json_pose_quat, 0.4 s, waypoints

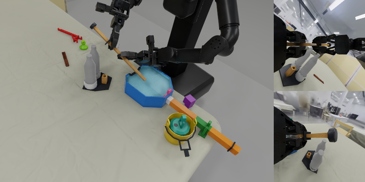R 445 -11 254, 62 52 -58, -16 -64 -75, 14. L 421 35 219, 89 -41 17, -15 -64 -75, 14. Camera 989 687 865, -52 -46 -72, -75 65 13
{"right": {"position": [0.445, -0.011, 0.254], "rotation": [0.369, -0.864, 0.209, -0.272], "gripper": 0.014}, "left": {"position": [0.421, 0.035, 0.219], "rotation": [0.166, -0.511, 0.390, -0.748], "gripper": 0.014}}

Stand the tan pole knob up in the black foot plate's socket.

{"right": {"position": [0.444, -0.009, 0.254], "rotation": [0.371, -0.864, 0.207, -0.271], "gripper": 0.000}, "left": {"rotation": [0.167, -0.512, 0.388, -0.748], "gripper": 0.029}}
